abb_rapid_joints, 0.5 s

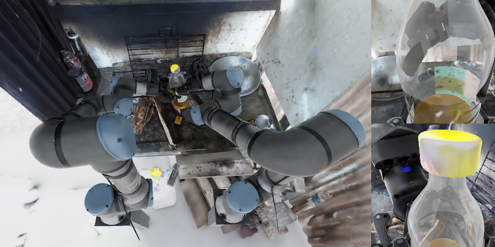R joints -64 -90 -124 -2 122 -27, 506 -18 322, 38 78 -50, 92 -39 8, 70. L joints -81 -96 -122 -55 18 96, 507 -30 268, 14 -94 -31, -99 -12 -7, 72. Camera -157 -43 1016, 53 -2 -85, -1 -100 1
T_ROB_R: MoveAbsJ [-63.7,-90.4,-123.6,-1.8,122.5,-26.7], vmax, fine, tool0;
T_ROB_R: g_MoveTo 69.9;
T_ROB_L: MoveAbsJ [-80.8,-96.0,-121.8,-54.8,18.3,96.3], vmax, fine, tool0;
T_ROB_L: g_MoveTo 72.3;

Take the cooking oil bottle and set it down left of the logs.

T_ROB_R: MoveAbsJ [-66.9,-85.8,-124.5,-7.0,125.0,-29.2], vmax, fine, tool0;
T_ROB_R: g_MoveTo 87.5;
T_ROB_L: MoveAbsJ [-80.5,-95.8,-122.1,-54.7,18.4,96.2], vmax, fine, tool0;
T_ROB_L: g_MoveTo 55.6;
